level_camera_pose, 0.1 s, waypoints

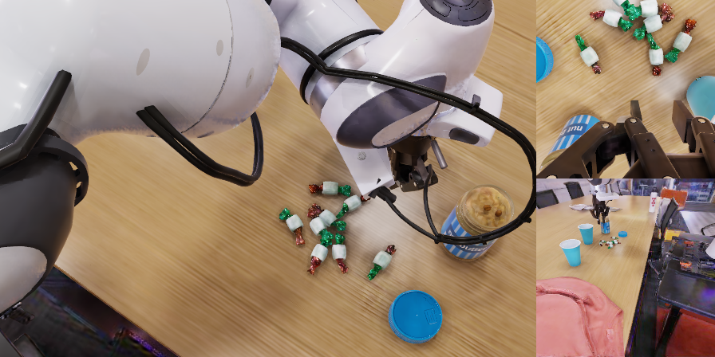R 163 787 382, 1 100 -1, -38 1 92, 34. Camera 921, 0 91 42, 100 0 0
R541697346501600499462501592034

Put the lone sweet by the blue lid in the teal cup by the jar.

R539699336500600500453500588034
